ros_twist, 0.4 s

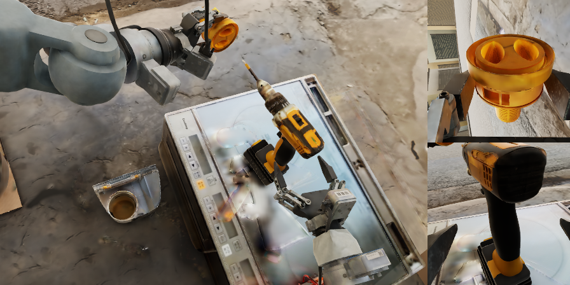R 473 -349 339, 87 44 -22, 45 -89 0, 101. L 649 -109 417, 82 -47 -34, -32 12 -94, 62. Camera 213 -130 863, 41 -8 -91, 27 -94 20

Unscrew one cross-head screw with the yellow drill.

right_twist: {linear: {x: 0.004, y: 0.025, z: -0.005}, angular: {x: 0.02, y: -0.09, z: -0.71}}
right_gripper: {position: 0.101}
left_twist: {linear: {x: 0.004, y: -0.025, z: -0.009}, angular: {x: 0.00, y: 0.00, z: 0.01}}
left_gripper: {position: 0.021}
